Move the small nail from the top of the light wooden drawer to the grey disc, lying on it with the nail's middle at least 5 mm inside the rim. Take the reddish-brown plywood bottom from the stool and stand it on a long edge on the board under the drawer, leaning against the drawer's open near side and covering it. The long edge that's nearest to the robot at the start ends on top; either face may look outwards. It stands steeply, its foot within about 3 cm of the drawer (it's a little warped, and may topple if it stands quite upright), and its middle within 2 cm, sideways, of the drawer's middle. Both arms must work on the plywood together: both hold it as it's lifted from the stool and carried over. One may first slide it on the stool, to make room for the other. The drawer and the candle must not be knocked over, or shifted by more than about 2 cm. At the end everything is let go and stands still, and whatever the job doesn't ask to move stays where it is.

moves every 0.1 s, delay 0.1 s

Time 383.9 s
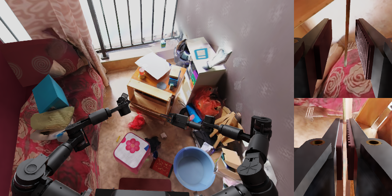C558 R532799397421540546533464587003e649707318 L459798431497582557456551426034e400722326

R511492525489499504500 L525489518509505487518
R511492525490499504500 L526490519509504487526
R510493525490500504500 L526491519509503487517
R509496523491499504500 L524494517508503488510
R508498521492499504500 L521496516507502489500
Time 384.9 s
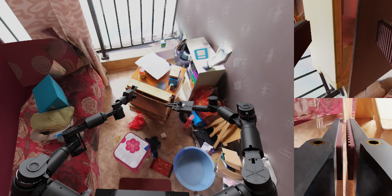C558 R541795415415541533535496594003e633699331 L479791447529561574475579445065e396728322

hold
hold
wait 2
R500498500 L497500502
R500496500 L496500504
R500497501499499501500 L497500501
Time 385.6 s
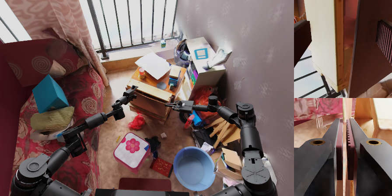C558 R541795415416542534535496594003e632699331 L479791447529561574475580445065e396728321

R501499502498497501500 L497500498
R501501502 L499501498
R499503500 L499504499
R499503500 L500503500
L499502500
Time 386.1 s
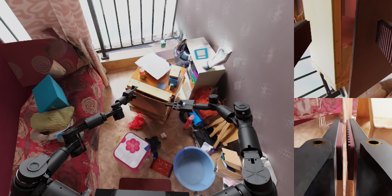C558 R542795416415542531533497595003e629700331 L478791447529560574475580445065e395728321

hold
hold
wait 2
R500500500500500500516 L501500500
R500500500500500500516 L502500500
R500500500500500500513 L502500500
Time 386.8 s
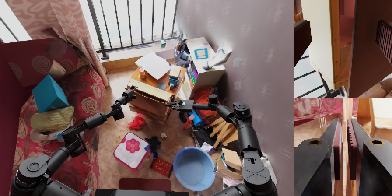C558 R541795416414542531532497595016e629700331 L478792447529561574475579445065e396728321

hold
R504498499 L502500500
R508496497
R518492494
R526488491
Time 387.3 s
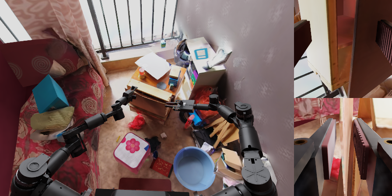C558 R544793414414541530532498595018e634697330 L478793447528561574475579444065e396728321

R535484489 L502499504
R540482487 L503499507
R541482487 L504499508
R539482488 L504500508
R529486491 L503500507
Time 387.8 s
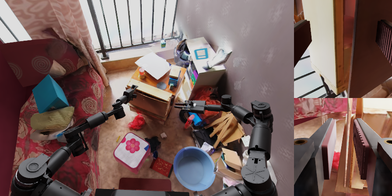C558 R561785409414542531532497595018e647689327 L479792450528561574475580445065e399727322

R520491494 L503499507
R509496497 L503499506
R503499500 L503500505
L501500499
L498500494
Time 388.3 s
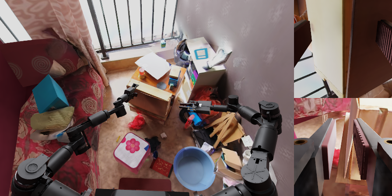C558 R568782406414542531533497595018e653685324 L480792453528561574475580445065e402725324

L496500492
L495500490
L495501494
L498501498
hold
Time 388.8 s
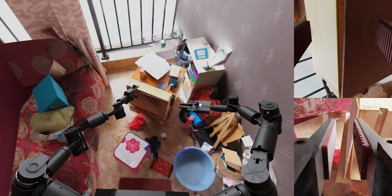C558 R568782406414542531533497595018e653685324 L480792449529560574475580445065e398727322

hold
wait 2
L498494493
L495489487
L491484479
L489480474
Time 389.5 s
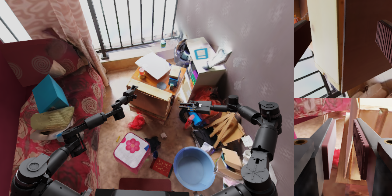C558 R568782406414542531533497595018e653685324 L479788445529561574475580445065e394728321

L488478473
L488478472
L490482477
L492487482
L496494491
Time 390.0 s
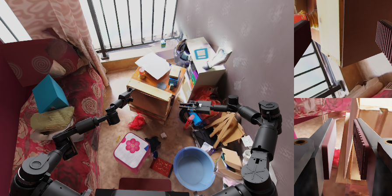C558 R568782406414542531533497595018e653685324 L474778431529561574475580445065e382731317

L499498497
hold
hold
hold
hold
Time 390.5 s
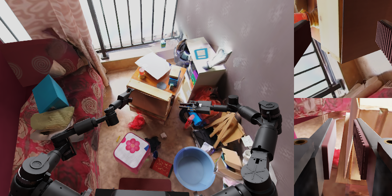C558 R568782406414542531533497595018e653685324 L473777430529561574475580445065e381731317

hold
hold
hold
hold
hold
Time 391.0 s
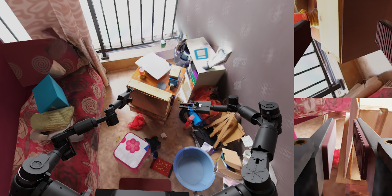C558 R568782406414542531533497595018e653685324 L473777430529561574475580445065e381731317

hold
hold
hold
hold
hold
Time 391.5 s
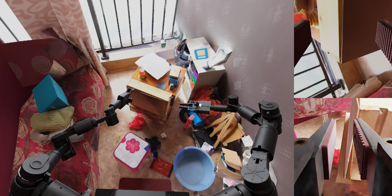C558 R568782406414542531532497595018e653685324 L473777430529561574475580445065e381731317

done
